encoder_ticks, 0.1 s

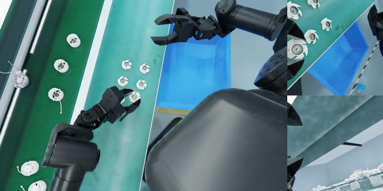R joints -5 -59 23 -74 -137 71 46, 388 -263 179, 49 82 30, -19 44 -88, 62. L joints -30 43 -54 -131 17 48 -46, 287 -47 81, -9 -75 -66, -99 12 0, 38. Camera 159 31 766, 15 -16 -98, -72 -70 0
1993,1372,2311,1208,490,2857,2569,62,1704,2541,1434,557,2244,2592,1526,38

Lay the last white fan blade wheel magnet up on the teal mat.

1992,1372,2312,1208,490,2856,2570,62,1658,2517,1334,570,2170,2639,1518,27
